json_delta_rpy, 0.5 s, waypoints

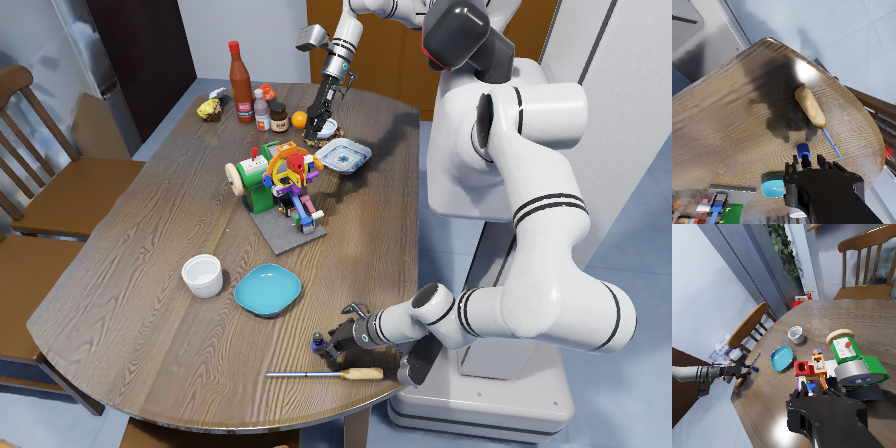R 344 -95 259, 27 65 -71, 58 -70 -42, 21. L 243 310 50, 55 -24 -80, 44 90 3, 40. Camera 158 725 807, 11 -70 -71, -99 -15 -1

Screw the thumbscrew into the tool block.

{"right": {"position": {"x": 0.0, "y": 0.1, "z": 0.1}, "rotation": {"roll": 0.1, "pitch": -0.1, "yaw": 0.1}, "grip": 0.32}, "left": {"position": {"x": 21.2, "y": -7.7, "z": -28.3}, "rotation": {"roll": 0.1, "pitch": 0.0, "yaw": 3.3}, "grip": 0.63}}
